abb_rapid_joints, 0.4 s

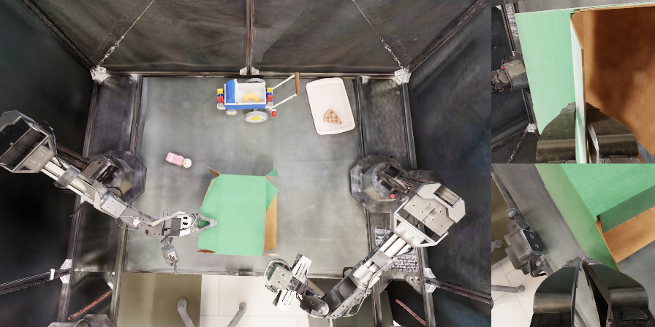R joints 52 20 4 -44 65 101, -271 -79 117, 30 56 -77, 87 -49 -1, 0. L joints -37 -11 49 81 28 -11, -148 100 146, -4 -81 -59, 5 59 -81, 3. Camera -144 -1 987, 21 1 -98, 2 -100 -1
T_ROB_R: MoveAbsJ [51.8,19.8,3.8,-44.1,65.2,100.8], vmax, fine, tool0;
T_ROB_R: g_MoveTo 0.0;
T_ROB_L: MoveAbsJ [-37.3,-11.3,48.6,80.8,27.7,-11.5], vmax, fine, tool0;
T_ROB_L: g_MoveTo 2.5;

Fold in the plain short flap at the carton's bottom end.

T_ROB_R: MoveAbsJ [51.0,20.5,11.9,-48.5,58.0,108.1], vmax, fine, tool0;
T_ROB_L: g_MoveTo 0.0;
